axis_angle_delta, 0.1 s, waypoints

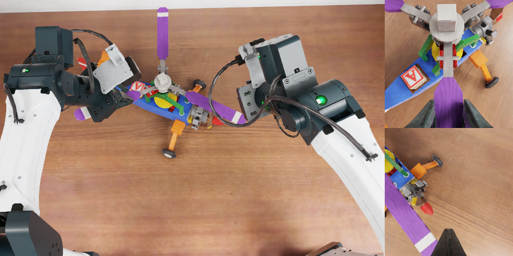R 346 -101 257, 53 21 -82, 37 -93 0, 0. L 365 159 214, 29 -54 -79, -88 -47 -1, 25. Camera 24 20 904, 36 0 -93, -3 -100 -1

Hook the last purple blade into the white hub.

right position: 0.0 0.1 0.0; rotation: -0.12 -0.59 -0.80 0.2
left position: 0.6 0.2 -0.4; rotation: -0.63 -0.47 -0.62 5.8; gripper: 0.0
